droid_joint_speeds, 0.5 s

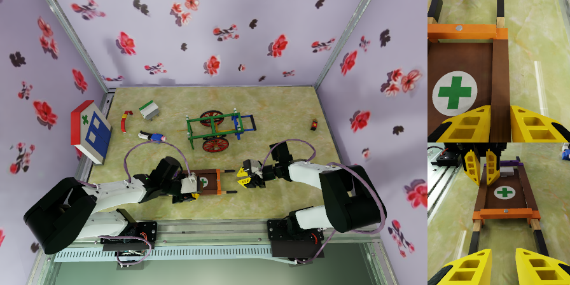R joints 14 83 24 -10 -63 -66, 184 -113 68, -3 90 -43, 100 3 1, 22. L joints -43 76 19 2 31 37, 141 63 35, 2 -72 -69, -100 -2 -1, 17. Camera -106 -5 847, 50 -1 -86, -1 -100 0

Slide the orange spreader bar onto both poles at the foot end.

[0.00, 0.00, 0.00, 0.01, -0.01, -0.01, 0.76, 0.08, -0.12, 0.02, -0.20, 0.05, 0.07, 0.68]
